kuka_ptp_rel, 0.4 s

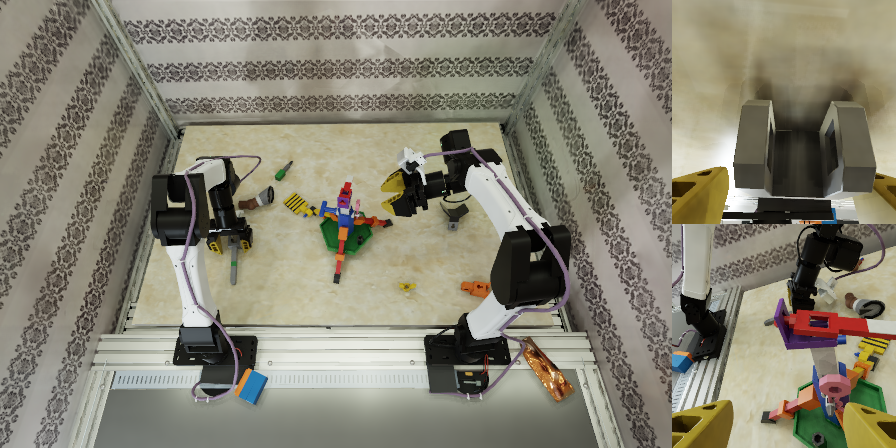R joints 7 93 76 -58 -69 -55, 297 -113 250, -3 94 -34, 95 -8 -31, 57. L joints 3 127 86 -82 2 -4, 273 303 28, -54 -4 -84, 8 -100 -1, 64. Camera -173 -11 966, 49 2 -87, 0 -100 -2

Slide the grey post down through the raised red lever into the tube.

R: GRIP(56.9)
L: PTP_REL {A1 0.44, A2 -0.08, A3 -0.03, A4 -0.01, A5 0.34, A6 0.31}
L: GRIP(64.8)
